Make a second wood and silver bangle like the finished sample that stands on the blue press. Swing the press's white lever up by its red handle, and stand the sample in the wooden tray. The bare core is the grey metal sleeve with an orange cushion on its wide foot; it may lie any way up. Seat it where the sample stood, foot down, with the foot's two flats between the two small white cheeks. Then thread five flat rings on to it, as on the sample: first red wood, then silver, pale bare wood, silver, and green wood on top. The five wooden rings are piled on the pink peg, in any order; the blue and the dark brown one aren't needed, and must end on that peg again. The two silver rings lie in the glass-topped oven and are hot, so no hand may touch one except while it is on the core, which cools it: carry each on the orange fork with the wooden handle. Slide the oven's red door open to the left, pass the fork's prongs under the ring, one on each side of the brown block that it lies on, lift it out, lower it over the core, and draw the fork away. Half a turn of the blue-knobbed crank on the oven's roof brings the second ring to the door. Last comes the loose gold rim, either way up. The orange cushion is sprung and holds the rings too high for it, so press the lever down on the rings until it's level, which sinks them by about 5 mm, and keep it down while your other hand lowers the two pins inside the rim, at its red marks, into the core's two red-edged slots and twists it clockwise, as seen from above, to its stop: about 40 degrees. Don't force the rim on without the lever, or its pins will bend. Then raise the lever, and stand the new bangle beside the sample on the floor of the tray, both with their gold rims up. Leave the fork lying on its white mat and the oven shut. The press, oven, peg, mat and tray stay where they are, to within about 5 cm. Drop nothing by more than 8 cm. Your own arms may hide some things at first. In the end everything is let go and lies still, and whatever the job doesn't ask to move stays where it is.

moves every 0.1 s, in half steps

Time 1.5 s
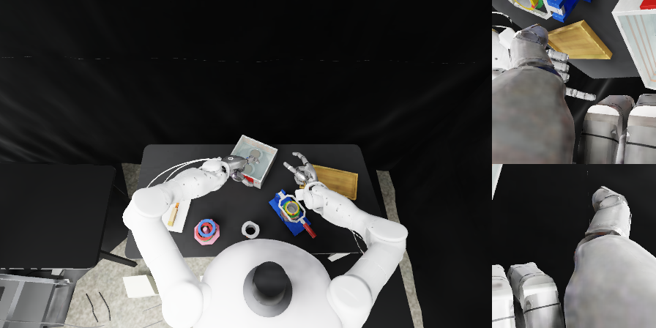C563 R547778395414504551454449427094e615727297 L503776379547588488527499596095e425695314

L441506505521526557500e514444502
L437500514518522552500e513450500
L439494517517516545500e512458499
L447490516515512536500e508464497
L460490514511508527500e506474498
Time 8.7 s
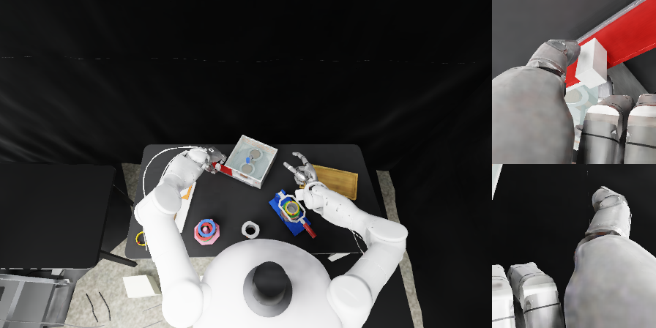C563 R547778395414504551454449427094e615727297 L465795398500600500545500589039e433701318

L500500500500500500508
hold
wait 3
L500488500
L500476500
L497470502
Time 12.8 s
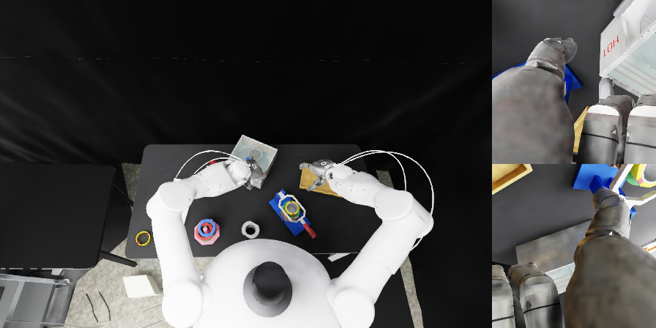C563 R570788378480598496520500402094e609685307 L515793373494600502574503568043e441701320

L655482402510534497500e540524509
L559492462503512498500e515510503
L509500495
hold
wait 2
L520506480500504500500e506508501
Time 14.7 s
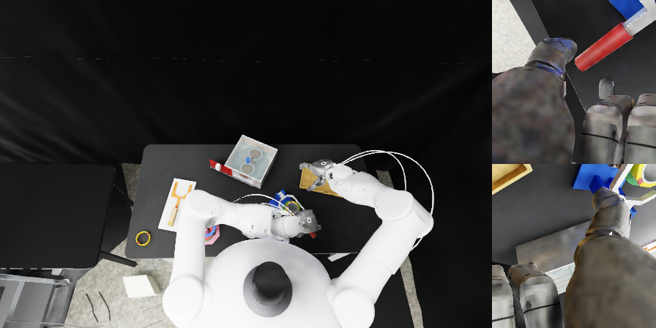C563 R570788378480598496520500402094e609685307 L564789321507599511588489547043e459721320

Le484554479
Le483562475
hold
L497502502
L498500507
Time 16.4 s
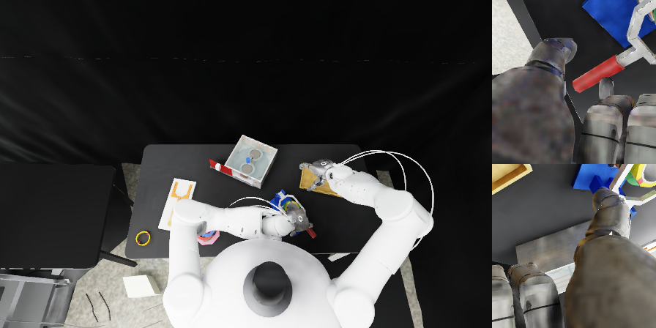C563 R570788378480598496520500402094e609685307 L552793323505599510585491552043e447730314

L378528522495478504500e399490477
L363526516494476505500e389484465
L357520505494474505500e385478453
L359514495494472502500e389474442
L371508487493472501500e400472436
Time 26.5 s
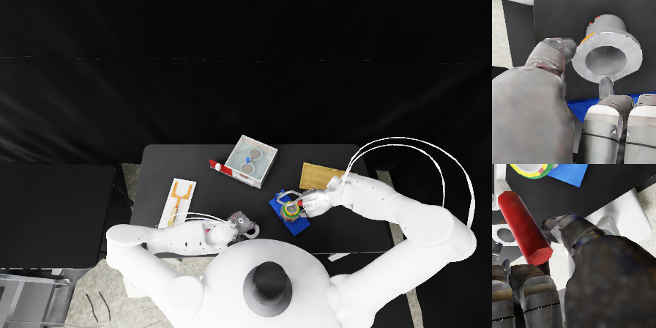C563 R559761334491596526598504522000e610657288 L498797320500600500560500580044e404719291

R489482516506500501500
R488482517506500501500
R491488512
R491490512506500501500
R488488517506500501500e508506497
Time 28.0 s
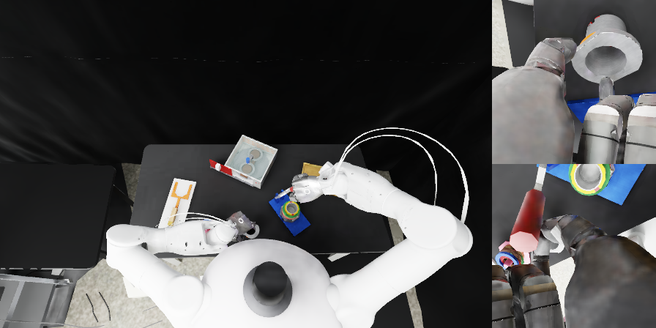C563 R548750349487590542598504522000e609657289 L498797320500600500560500580044e404719291

R489492521507500499500
R491494515e507508502
R491496515506500501500e506512505
R488498520508502501500
R487496523507502499500
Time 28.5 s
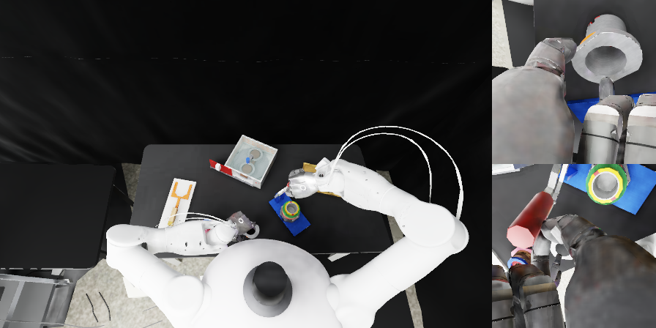C563 R545749354486587548598504521000e609658291 L498797320500600500560500580044e404719291

R487496523506500501500
R487496523507500502500
R486496521508500501500
R489498516
R491500515504500499500e505512509
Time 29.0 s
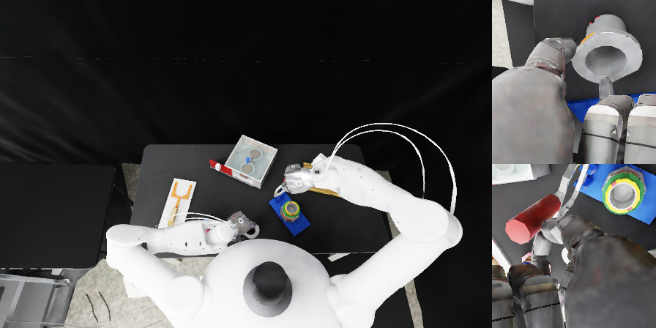C563 R541747359485584553598504522000e607659293 L498797320500600500560500580044e404719291

R489500519507500499500e503514510
R489502519506500501500
R489502519506500501500
R491502517506500501500
R493500513504502499500
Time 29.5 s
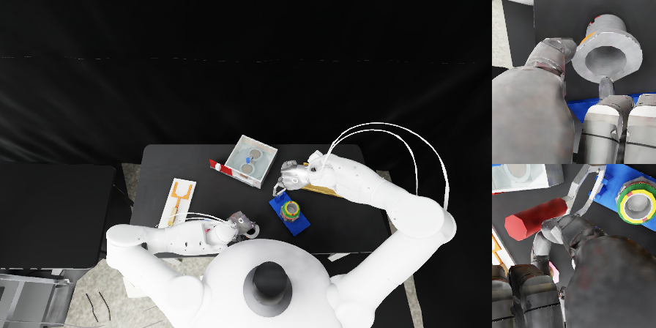C563 R538747364484580557598504522000e606661296 L498797320500600500560500580044e404719291

R494500512504502499500
R493500513
R493502511503500500500
R495502506
R501498502503500500521
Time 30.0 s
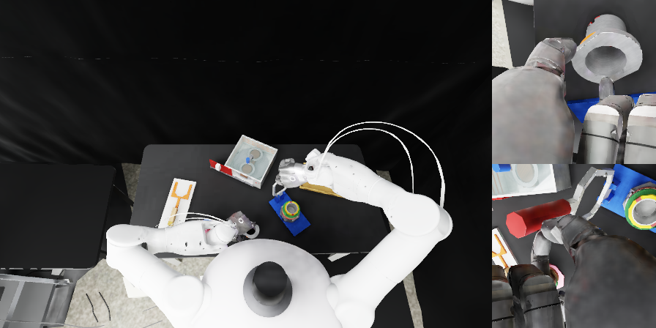C563 R536747366484579560598504521003e605661297 L498797320500600500560500580044e404719291

R505494496502500499521
R508492494502500499533e497486490
R508492494500500500523
R505490494500500500532
R507492492499500498524
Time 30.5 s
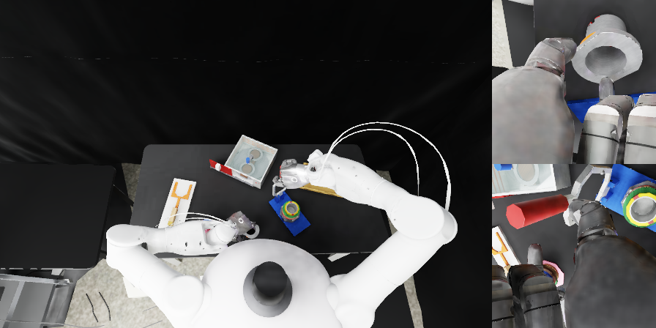C563 R537745364484578560598504521055e606659295 L498797320500600500560500580044e404719291

R508492494500500497531
R505492494502500499523
R505496496500500500510
hold
hold
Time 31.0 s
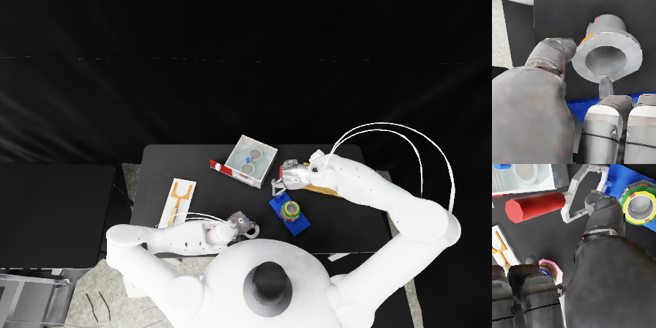C563 R538743363484578560598504521081e607660294 L498797320500600500560500580044e404719291

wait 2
R503518498494508502500e505510506
R510560490477530513500e518536516
R520604474459552522500e533564523
R532630457449562519500e539578520
R533622449451558512500e535572513
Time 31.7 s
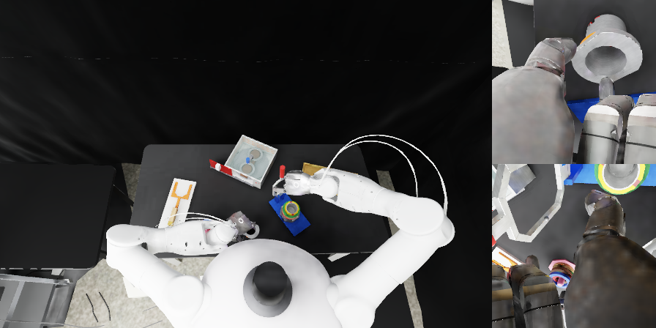C563 R544766357492593537596517478081e613671297 L498797320500600500560500580044e404719291

R524582459467538506500e524548504
R511532481487514503500e508518501
R503504498
hold
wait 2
R500510500497510502500e504510502
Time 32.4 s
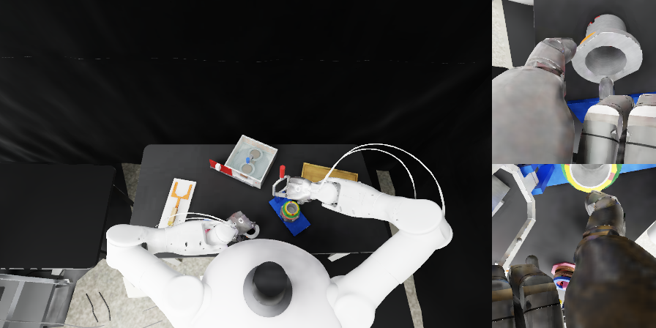C563 R546774353494596528592516464081e616678298 L498797320500600500560500580044e404719291

R503532500485536507500e516536501
R514558492471560508500e526562498
R530576477462570504500e531570491
R538574468464562500500e529564485
R529550472475538497500e519542488
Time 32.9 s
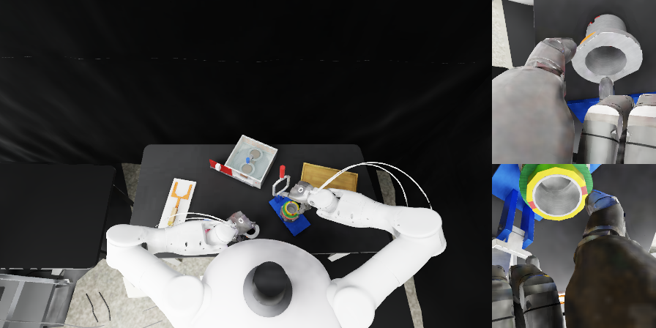C563 R552789349500600503560503420081e622691296 L498797320500600500560500580044e404719291

R512520486490514497500e506516495
R502504496
hold
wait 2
R502512503
R504524505
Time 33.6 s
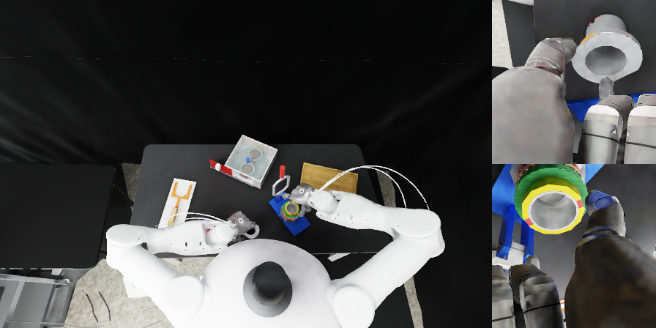C563 R553792348500600501557501418081e622693296 L498797320500600500560500580044e404719291

R502528503
R502524503
R500524500
R499526498
R500522500
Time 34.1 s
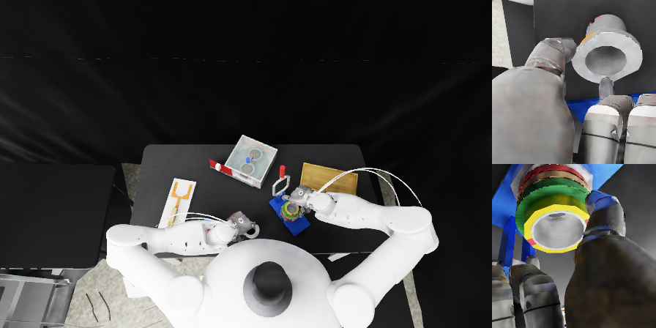C563 R554799349500600501557500418081e620696299 L498797320500600500560500580044e404719291

R500510500500500500485
R499502498500500500485
R499502498500500500495
hold
hold
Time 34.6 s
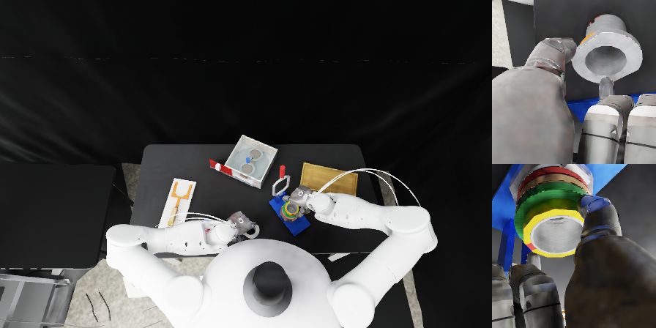C563 R553800349500600501557500418068e620697299 L498797320500600500560500580044e404719291

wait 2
R500500500500500500484
R500500500500500500484
R501498502500500500493
R501498502500500500494
R500500503500500500494
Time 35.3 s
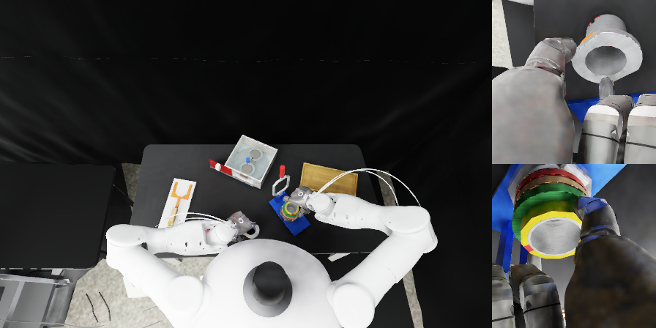C563 R553800349500600500558500418062e620697299 L498797320500600500560500580044e404719291

R500488503500500500504
R501476502
R501470502
R500474500
R499474498
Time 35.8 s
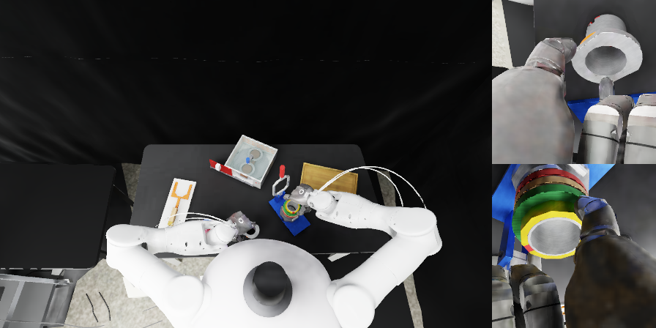C563 R554794349501600501557500418062e621694297 L498797320500600500560500580044e404719291

R500472500
R500472500
R499476498
R500486500
R502496499
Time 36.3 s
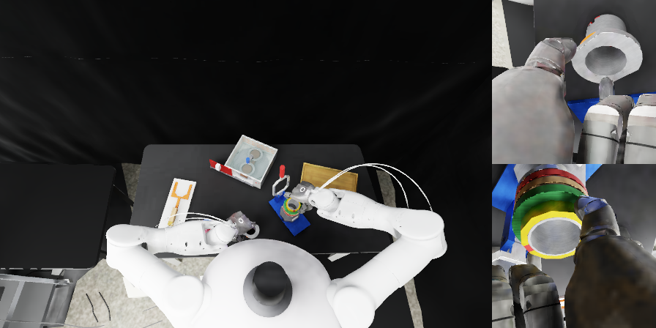C563 R554788349501600501557500418062e623692295 L498797320500600500560500580044e404719291

hold
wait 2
R504502505e498502501
R518510524499506498500e496504505
R537518547498514497500e491508512
R552522566496516498500e488512517
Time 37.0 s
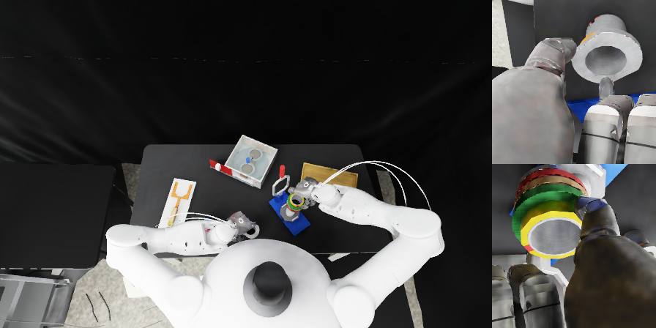C563 R560791357502600499551498414062e621693297 L498797320500600500560500580044e404719291

R564524579496518498500e486516521
R570522587498522497500e483520524
R572518586499524498500e480522523
R574514582500524500500e482522522
R570508577501522502500e480524520
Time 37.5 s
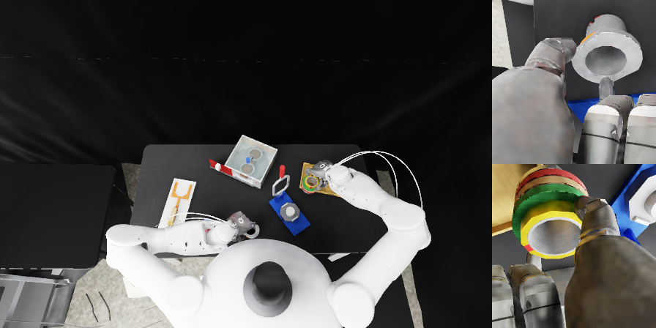C563 R581795381503600498531497405062e617699302 L498797320500600500560500580044e404719291

R562504566502518503500e482522519
R551502552502516503500e484520515
R538500539502512503500e489516511
R522500521501506502500e492510506
R505500506e497504502
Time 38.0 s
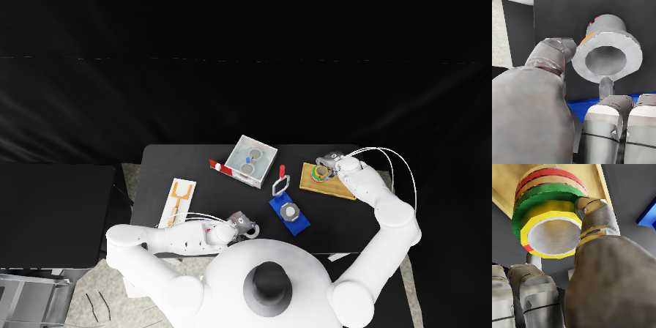C563 R592796392501600500520499402062e613703306 L498797320500600500560500580044e404719291

hold
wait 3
R504510502
R509522505
R511526504
R504514502
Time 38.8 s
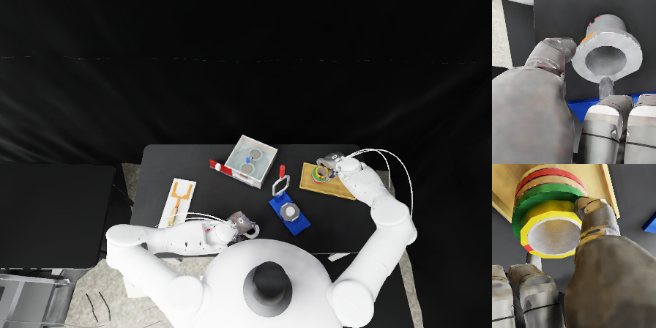C563 R593800392501600499520499402062e612706307 L498797320500600500560500580044e404719291

R500516500
R500524500
R499528498
R498516501
R497510500
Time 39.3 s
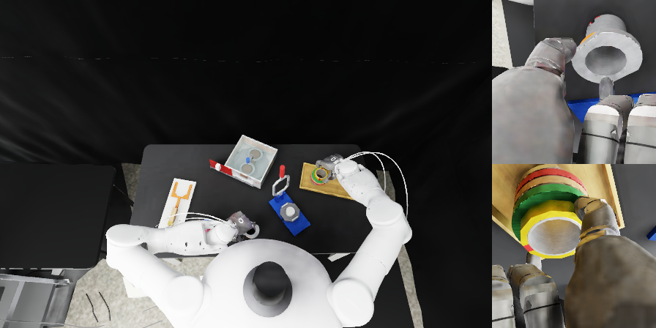C563 R593805392501600499520499402062e610709308 L498797320500600500560500580044e404719291

R498510501
R500506500502500499514
R500500500502500499510
hold
hold
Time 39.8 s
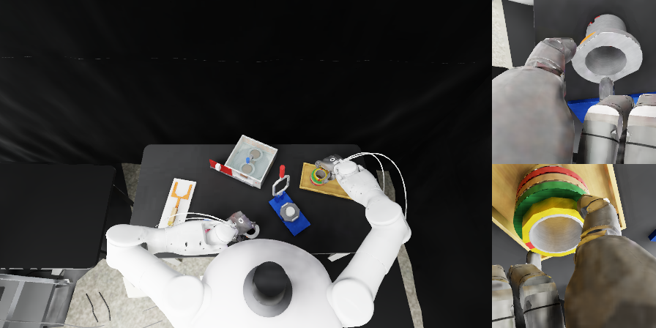C563 R593805392501600500520500402067e610710308 L498797320500600500560500580044e404719291

hold
hold
R500502500500500500516
R500500500500500500516
R499500498500500500508
hold
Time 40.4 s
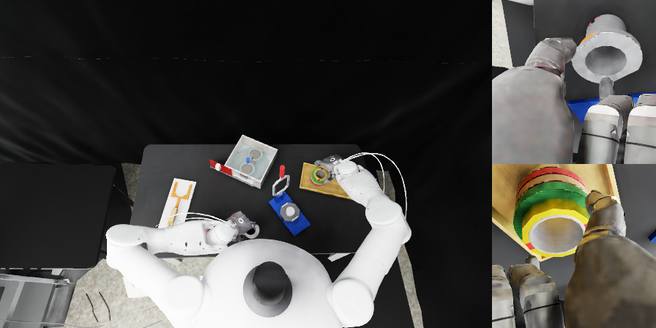C563 R593806392501600500520500402081e610709308 L498797320500600500560500580044e404719291

hold
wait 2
R500488500
R500476500
R501472502
R501472502
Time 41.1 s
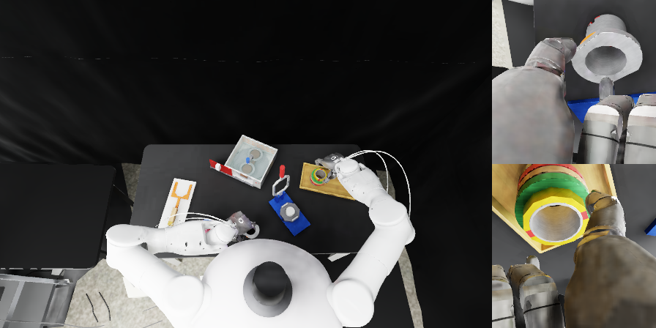C563 R593801392501600500520500402081e611707307 L498797320500600500560500580044e404719291

R502472499
R502484499
R501484502
R500476500
R500472500
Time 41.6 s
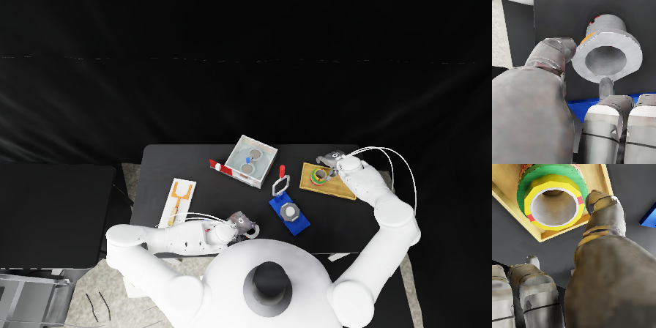C563 R593795392501600500520500402081e613703306 L498797320500600500560500580044e404719291

R500472500
R500472500
R503484500
hold
hold
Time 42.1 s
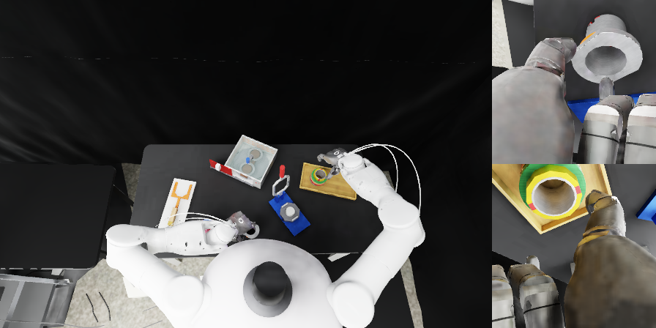C563 R593790393501600500520500402081e615700304 L498797320500600500560500580044e404719291

hold
hold
L503506508500496500512
L508512514500492500512
L510512513500492500517
L511512511500492500513
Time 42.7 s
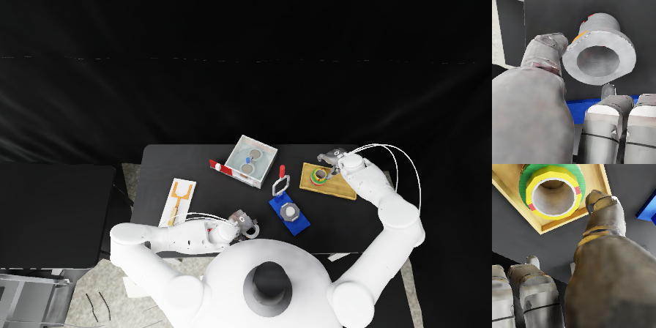C563 R593790392501600500520500402082e615700304 L499799322500600500555500583063e406721293

L511512511500492500517e510528497
L510512513500492500513e509532493
L507518509500494500514
L509520508500494500510
L506522505
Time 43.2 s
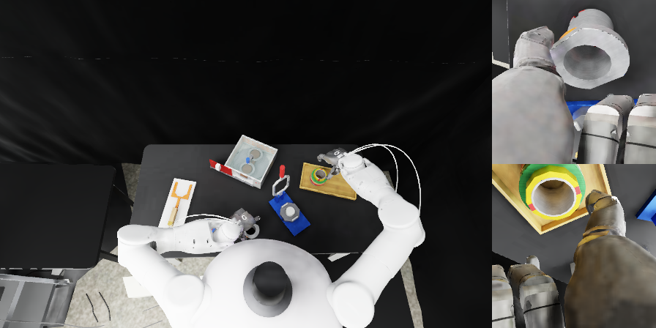C563 R593790392501600500520500402082e615700304 L501804325500600501549500587085e409727293

L503520500
L500518500e501524484
L502518499e501526482
L499514496
L502504499500500500485
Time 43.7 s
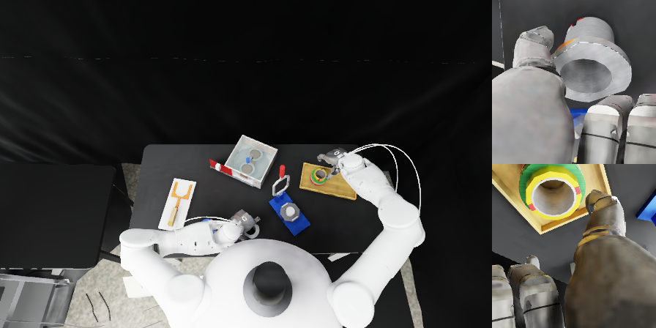C563 R593790392501600500520500402082e615700304 L501808325500600501549500587083e410731291

L501500502500500500485
L500500500500500500495
hold
hold
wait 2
L500500500500500500484
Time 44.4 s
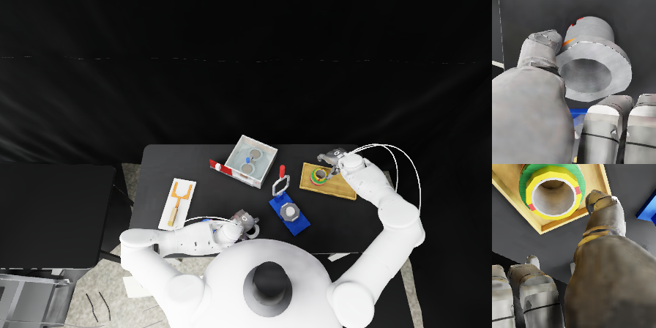C563 R593790392501600500520500402082e615700304 L501808325500600501549500587070e410731291

L500500500500500500484
L500500500500500500495
L500500500500500500495
L500500500500500500495
L500488500500500500505
L500476500
